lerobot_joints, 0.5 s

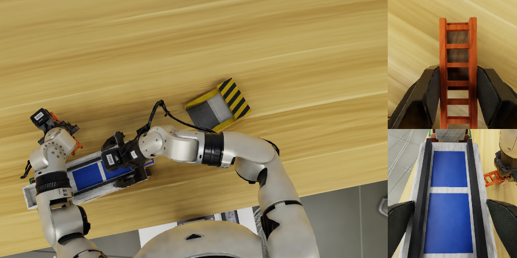R joints -58 -8 61 9 33 38 34, 220 161 163, -12 76 -64, 98 19 4, 79. L joints -32 36 -10 38 -68 47 40, 354 305 62, 42 30 -86, 53 -84 -3, 31. Camera 126 -11 894, 19 -4 -98, -18 -98 0
{"right_j1.pos": -58.4, "right_j2.pos": -7.8, "right_j3.pos": 61.2, "right_j4.pos": 8.8, "right_j5.pos": 32.6, "right_j6.pos": 38.5, "right_j7.pos": 34.4, "right_grip.pos": 99, "left_j1.pos": -32.4, "left_j2.pos": 36.2, "left_j3.pos": -9.9, "left_j4.pos": 38.5, "left_j5.pos": -68.0, "left_j6.pos": 47.1, "left_j7.pos": 40.4, "left_grip.pos": 39}

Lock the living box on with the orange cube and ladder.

{"right_j1.pos": -58.4, "right_j2.pos": -7.8, "right_j3.pos": 61.2, "right_j4.pos": 8.8, "right_j5.pos": 32.6, "right_j6.pos": 38.5, "right_j7.pos": 34.4, "right_grip.pos": 100, "left_j1.pos": -33.1, "left_j2.pos": 41.8, "left_j3.pos": -11.0, "left_j4.pos": 29.1, "left_j5.pos": -64.6, "left_j6.pos": 50.0, "left_j7.pos": 55.7, "left_grip.pos": 0}
